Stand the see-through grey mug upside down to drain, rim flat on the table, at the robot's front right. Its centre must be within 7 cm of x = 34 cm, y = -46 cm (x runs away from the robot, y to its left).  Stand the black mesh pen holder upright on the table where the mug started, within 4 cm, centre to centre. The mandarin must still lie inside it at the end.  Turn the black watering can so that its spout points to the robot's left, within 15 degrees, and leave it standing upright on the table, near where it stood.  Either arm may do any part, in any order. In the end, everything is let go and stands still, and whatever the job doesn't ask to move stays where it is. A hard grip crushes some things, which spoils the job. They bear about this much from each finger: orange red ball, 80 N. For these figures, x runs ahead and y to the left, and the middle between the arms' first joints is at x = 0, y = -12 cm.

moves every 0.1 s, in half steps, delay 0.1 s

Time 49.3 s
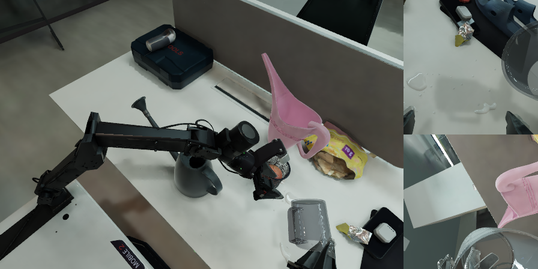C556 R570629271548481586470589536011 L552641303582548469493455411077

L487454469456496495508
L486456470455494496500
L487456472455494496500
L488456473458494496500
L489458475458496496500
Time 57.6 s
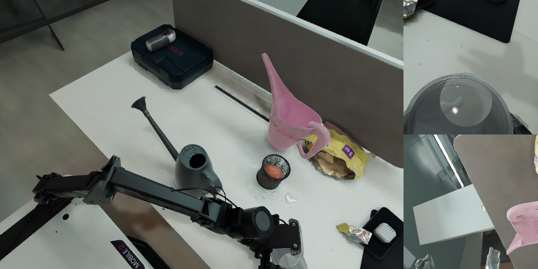C556 R579631251562481577477589540041 L557661264579555473477485404074

L509506508522500495490
L511506507519500495490
L508506506515500496490
L506506508509498498490
L508510509506496498490
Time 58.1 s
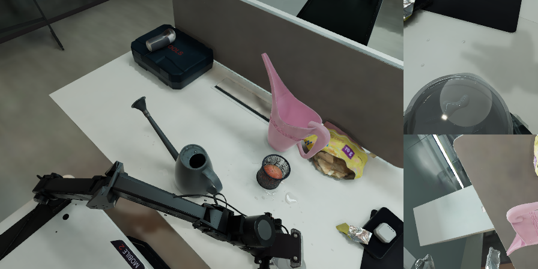C556 R579631251562481576477588540041 L558664263580556477473498404074

L509514511504494499490
L508514509503494500490
L505514512
L502514512
L500514513
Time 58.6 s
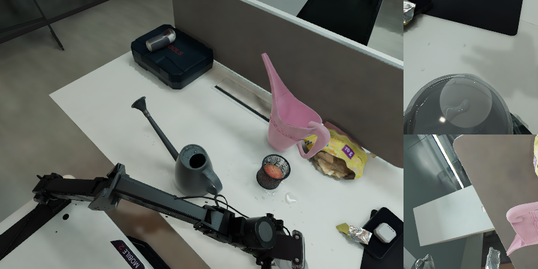C556 R579632251562481576477588540041 L559664263581554477474499404074

L499514511
L500514513
L499514511
L499514511
L499512511
L498512510
L498512507
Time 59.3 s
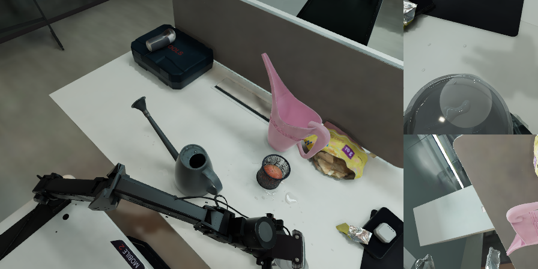C556 R579632251562481576477588540041 L559664263581554478474499403074

L498512507
L499506506503500503514
L503500503503500503510
L501498502503500503512
L506472492498502494500
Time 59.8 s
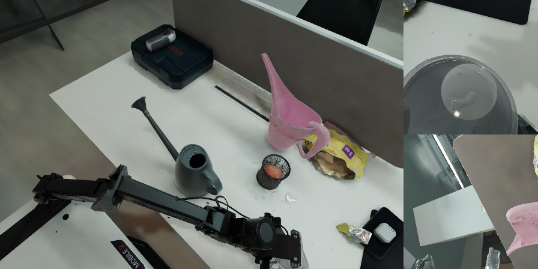C556 R579632251562481576477588540041 L558670265578560482476501403084

L510452484494504487500
L510454481494506487500
L510454481493506488500
L509454482493506488500
L498448486494506490500
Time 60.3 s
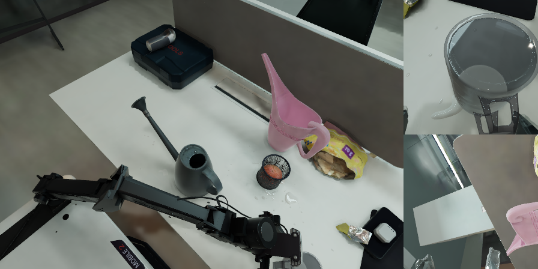C556 R579632251562481576477589540041 L559669266578559482477501403087

L485446492496504493500
L470434502
L460428508
L456424510
L456424510
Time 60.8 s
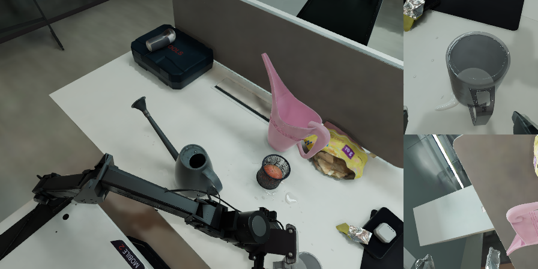C556 R579632251562481576477589540041 L552658266579557480475500403087

L474452506
L490478501
hold
hold
hold
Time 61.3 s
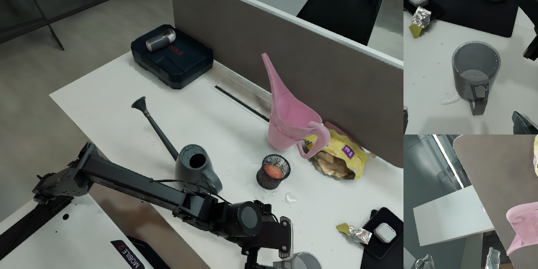C556 R579632251562481576477589540041 L548650267581556480475500403087

hold
hold
hold
hold
hold
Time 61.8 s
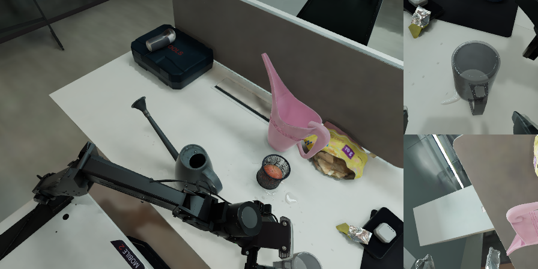C556 R579632251562481576477589540041 L548650267580556480475500403087

hold
hold
hold
hold
hold
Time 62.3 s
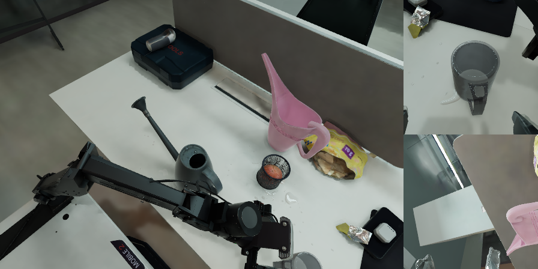C556 R579632251562481576477589540041 L548650267580556479475500403087

hold
hold
hold
hold
hold
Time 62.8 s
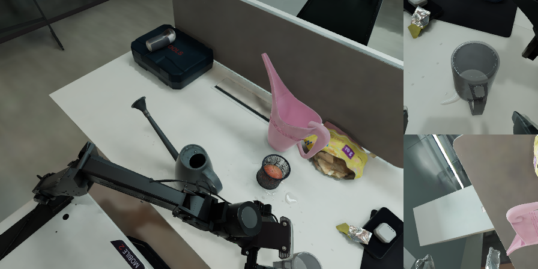C556 R579632251562481576477589540041 L548650267580556479475500403087

done
